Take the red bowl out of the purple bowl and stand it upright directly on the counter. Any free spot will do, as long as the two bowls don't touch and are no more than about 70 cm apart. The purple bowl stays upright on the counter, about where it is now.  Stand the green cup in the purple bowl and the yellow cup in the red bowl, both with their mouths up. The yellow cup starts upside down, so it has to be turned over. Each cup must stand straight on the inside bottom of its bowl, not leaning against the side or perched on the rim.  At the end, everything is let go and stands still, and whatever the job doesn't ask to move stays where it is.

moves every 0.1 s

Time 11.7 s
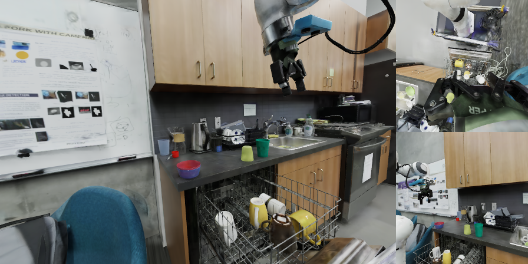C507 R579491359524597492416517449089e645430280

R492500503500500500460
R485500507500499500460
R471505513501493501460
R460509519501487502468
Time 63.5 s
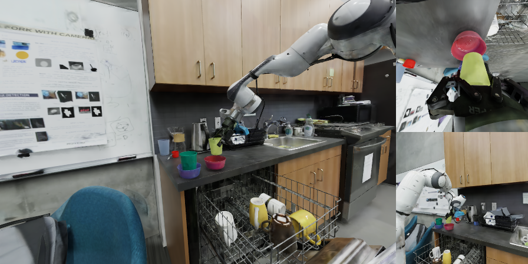C507 R519543429437573473537498407073e625445360

R493500506500499504490
R494499506
R495499505
R497499503
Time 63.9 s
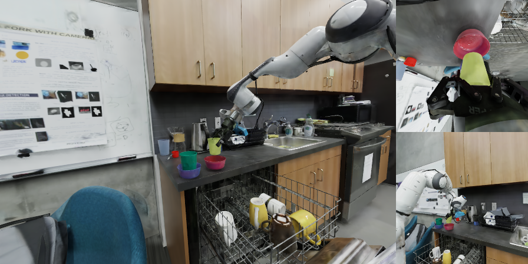C507 R517543431435571473538499407073e624446361

hold
hold
R501499498
R502499498
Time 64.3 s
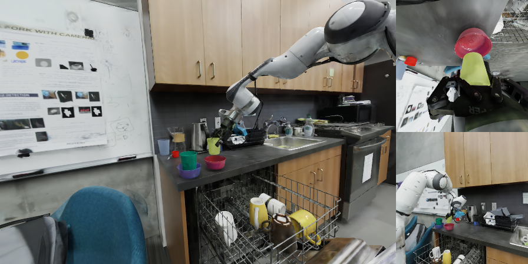C507 R517543431435571473538500407073e624447362

R502499498
R502499498
R502499498
R502499498
R502499498
R501499499
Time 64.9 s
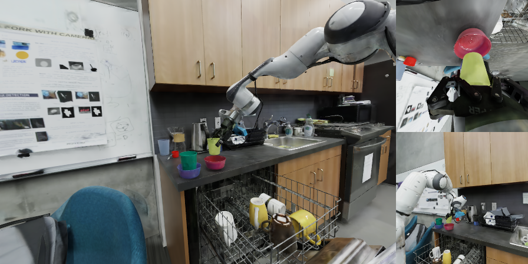C507 R517543431435571472538499408073e624447362

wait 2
R501514499501500499490
R501526499502500499490
R501535499503500499490
R499532500503500499490
R498531501503501500490
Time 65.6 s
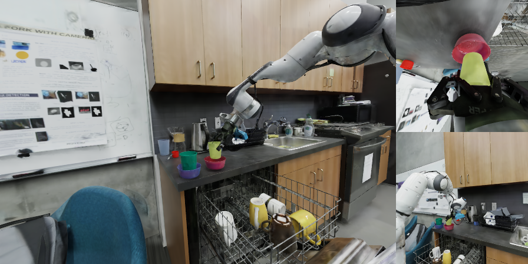C507 R518549430436571472539499408073e624448363

R497528502503501500490
R498526503504501500490
R497524503504501500490
R497521502503501500490
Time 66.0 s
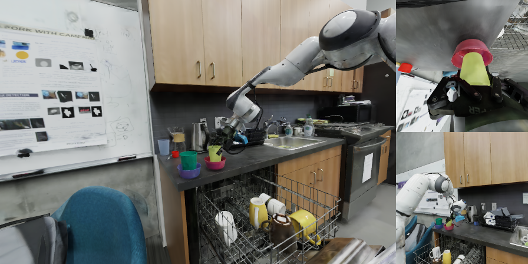C507 R518554430435571472539500408073e623451365

R497519502503501499490
R498518502503501499490
R498518502503501499490
R498518502503501500490
